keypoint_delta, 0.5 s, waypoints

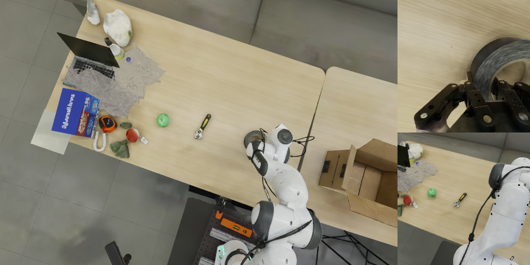R 371 1378 90, 0 100 -1, -100 0 3, 30. Camera 1403, 0 99 10, 100 0 0

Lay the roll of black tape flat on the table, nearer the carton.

R500501500538500500459500503
